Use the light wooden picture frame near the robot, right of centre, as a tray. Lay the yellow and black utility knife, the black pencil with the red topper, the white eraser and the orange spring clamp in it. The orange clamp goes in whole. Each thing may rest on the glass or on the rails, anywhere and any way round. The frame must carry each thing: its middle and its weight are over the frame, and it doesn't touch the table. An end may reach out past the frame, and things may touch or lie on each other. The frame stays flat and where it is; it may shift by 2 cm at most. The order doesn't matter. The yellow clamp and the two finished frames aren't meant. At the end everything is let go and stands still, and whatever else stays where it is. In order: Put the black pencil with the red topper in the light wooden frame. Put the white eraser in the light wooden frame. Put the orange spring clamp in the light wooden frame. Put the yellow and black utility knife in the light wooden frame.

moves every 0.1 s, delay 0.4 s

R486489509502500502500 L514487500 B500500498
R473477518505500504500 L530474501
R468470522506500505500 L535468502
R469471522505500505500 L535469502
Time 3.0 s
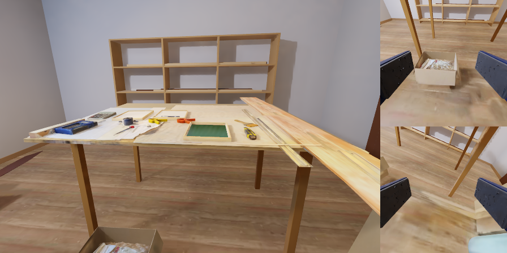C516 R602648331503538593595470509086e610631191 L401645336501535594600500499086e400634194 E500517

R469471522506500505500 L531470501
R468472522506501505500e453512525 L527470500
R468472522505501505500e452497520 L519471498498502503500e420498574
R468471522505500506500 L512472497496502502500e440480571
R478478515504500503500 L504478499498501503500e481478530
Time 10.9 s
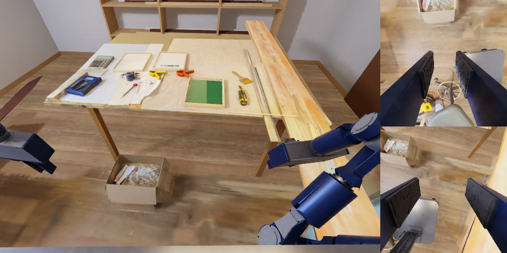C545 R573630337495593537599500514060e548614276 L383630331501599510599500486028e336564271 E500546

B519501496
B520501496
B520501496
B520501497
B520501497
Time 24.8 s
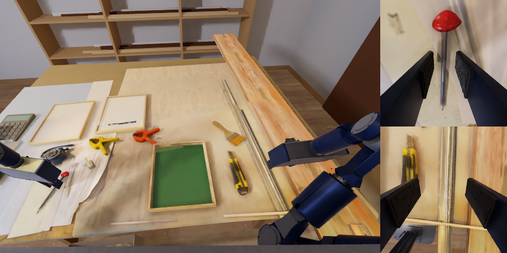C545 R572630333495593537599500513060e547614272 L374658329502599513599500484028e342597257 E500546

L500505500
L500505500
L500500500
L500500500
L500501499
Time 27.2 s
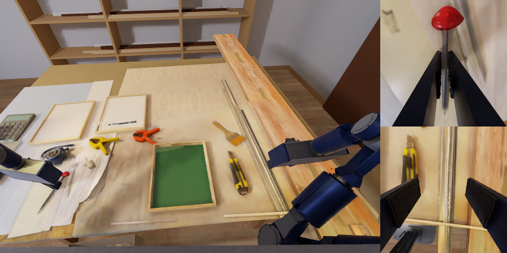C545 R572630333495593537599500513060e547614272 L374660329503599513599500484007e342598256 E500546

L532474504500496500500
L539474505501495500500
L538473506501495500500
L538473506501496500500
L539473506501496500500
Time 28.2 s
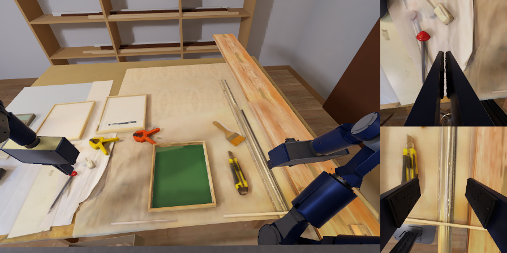C545 R572630333495593537599500513060e547614272 L400634331500599513600500498001e353596278 E500546

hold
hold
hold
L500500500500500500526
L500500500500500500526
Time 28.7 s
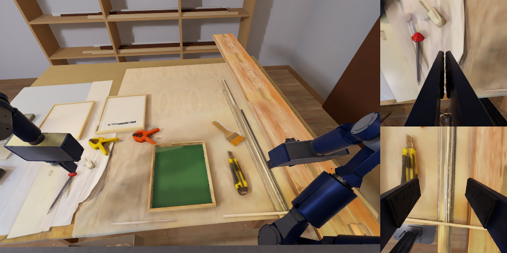C545 R572630333496593537599500513060e547614272 L400634331500599513600500498001e355595282 E500546

L500500500500500500509
hold
hold
hold
hold
hold
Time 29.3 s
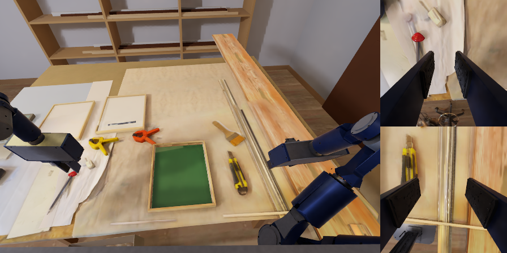C545 R572630333496593537599500513060e547614272 L400634331500599513600500498027e354596280 E500546

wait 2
L496506500500501499500e496502494
L484523498499503498500e486507477
L469539495499504498500e477509461
L458545493500505500500e473506453
L457539492501506502500e476500457
L469525494501505502500e484498471
L487510497e494498488
L497502499
hold
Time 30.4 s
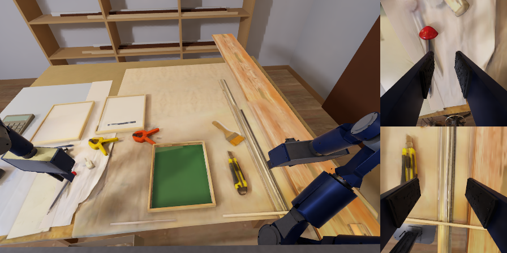C545 R572630333496593537599500513060e547614272 L385652329503599513599499489027e346598266 E500546

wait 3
L501502500
L501504500
L501505500
L501504500
L501504500
L501505500
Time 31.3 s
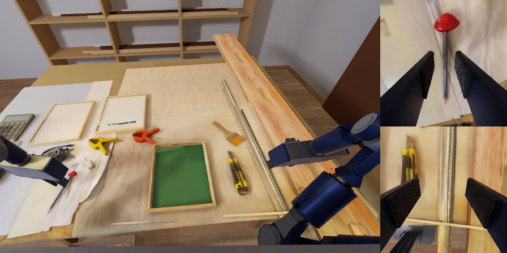C545 R572630333496593537599500513060e547614272 L381654329502599514599500487027e343598261 E500546

L501505500
L501504500
L501504500
L501504500
L500504500
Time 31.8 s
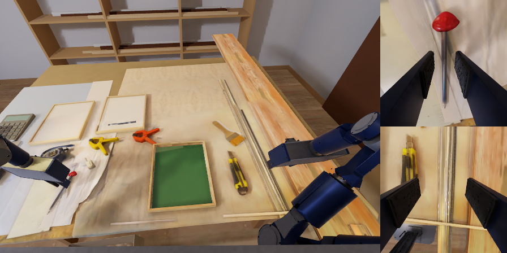C545 R572630333496593537599500513060e547614272 L382657329502599514599500487027e344599260 E500546

L500504500
L500504500
L500505500
L500505500
L500504500
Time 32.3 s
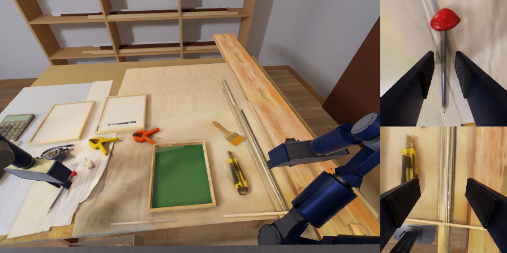C545 R572630333496593537599500513060e547614272 L382659329502599514599500487027e344600260 E500546

L500500500
L500500500
L500500500
L500499499
L500498499
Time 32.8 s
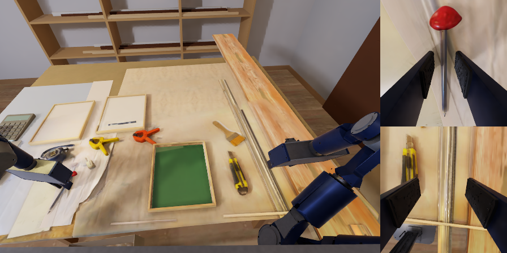C545 R572630333496593537599500513060e547614272 L382660329502599515599500487027e344600259 E500546

hold
hold
hold
L500499499500500500477
L500499500500500500477
L500500500500500500494
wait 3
L500496500
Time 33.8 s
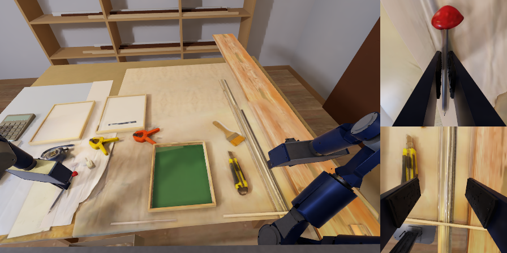C545 R572630333496593537599500513060e547614272 L382660329502599514599500487007e344600259 E500546

L500492500
L500483500
L500474500
L518470503500497500500
L536470505500495500500
L545470507501495500500
L544470507501495500500
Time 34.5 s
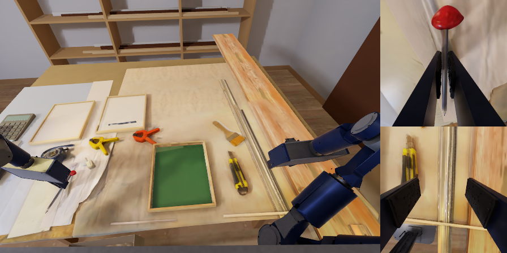C545 R572630333496593537599500513060e547614272 L382654328502599513599500486007e346599264 E500546

L545469506501495500500
L545469506501495500500
L544469506500495499500
L545469506500495499500
L527482504
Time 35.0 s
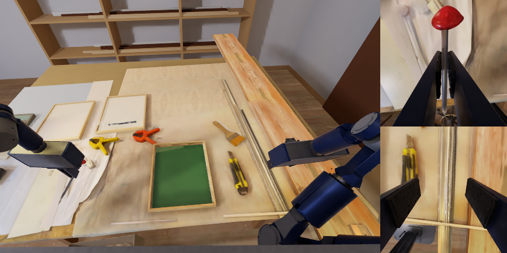C545 R572630333496593537599500513060e547614272 L403638331500599514600500498007e357598281 E500546

L508494502
hold
hold
hold
hold
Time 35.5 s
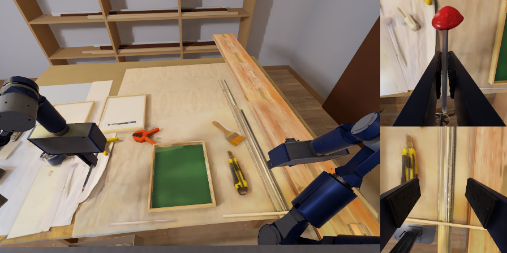C545 R573630333496593537599500513060e547614272 L419627333500599514600499504007e371595295 E500546

L506504502e505503502
L521513507499498499500e519509505
L541524511497495498500e537517508
L558532512497494498500e553522508
L570536510498495499500e563522506
L576534506499496500500e568519502
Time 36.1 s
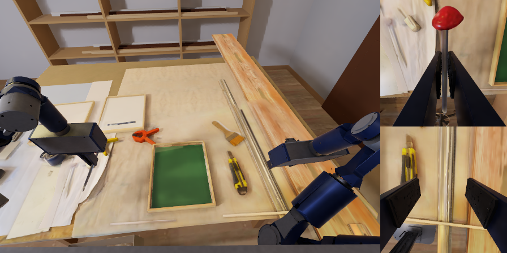C545 R572630333496593537599500513060e547614272 L421629334500599514600499505007e374596296 E500546

L575528502501497501500e568514498
L568521499503498501500e561509494
L554513497503499501500e548505494
L534506497e530501495
L514501499e512500498
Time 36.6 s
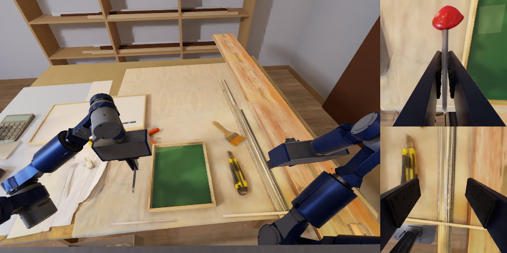C545 R572630333496593537599500513060e547614272 L453645339500599510599499514007e401605299 E500546

L503500500
hold
hold
hold
L501509500
